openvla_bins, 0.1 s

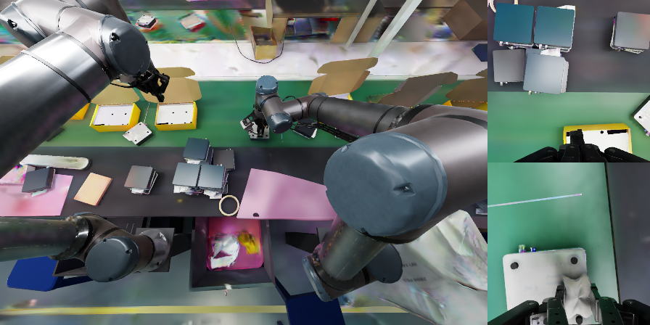R 82 -148 832, 0 37 93, -10 92 -37, 30. L -294 -230 568, 1 37 93, -100 0 1, 0. Camera 753, 0 -37 -93

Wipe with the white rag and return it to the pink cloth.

126 128 128 128 128 128 0 128 128 128 128 128 128 0
